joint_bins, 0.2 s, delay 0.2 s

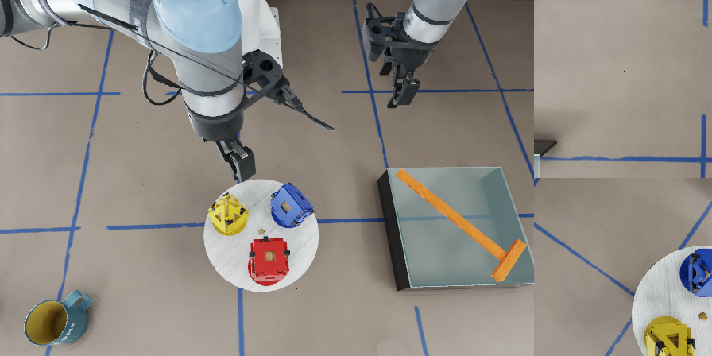R joints 45 -26 83 -112 120 -69, 567 -27 292, 0 0 -100, 83 56 0, 88. L joints -40 -98 -128 -83 -118 30, 362 336 204, 0 0 -100, -100 1 0, 88. Camera 846 8 819, -41 7 -91, 5 100 5

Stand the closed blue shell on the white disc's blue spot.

132 106 154 122 130 124 255 128 128 128 128 128 128 255
